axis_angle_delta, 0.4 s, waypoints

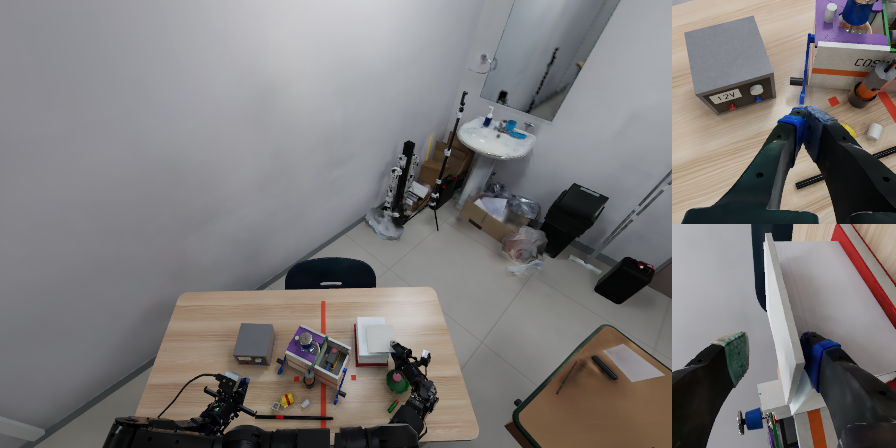R 358 -263 116, 89 38 -25, -23 -9 -97, 32. L 212 226 247, 78 -34 -53, -40 -92 0, 0. Camera -86 -20 1222, 70 -3 -71, -3 -100 2

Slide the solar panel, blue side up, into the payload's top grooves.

right position: -0.2 0.0 1.3; rotation: -0.16 0.89 -0.43 0.4; gripper: 3.2
left position: 0.0 0.0 0.0
